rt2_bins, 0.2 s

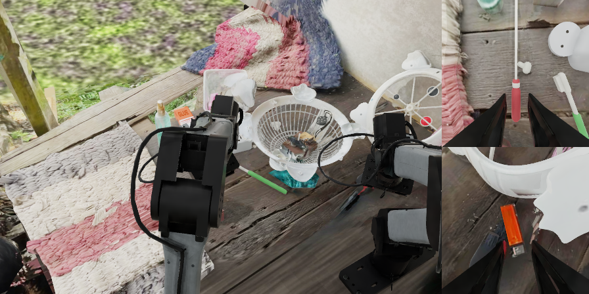R 155 -376 13, 25 -45 -86, -80 -59 8, 45. L 373 -33 14, 33 0 -94, 0 -100 0, 36. Camera -227 280 896, 57 -33 -75, -51 -86 -1

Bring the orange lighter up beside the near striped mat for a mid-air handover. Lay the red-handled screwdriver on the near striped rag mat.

0 128 128 128 128 128 128 151 128 128 128 128 128 128 177
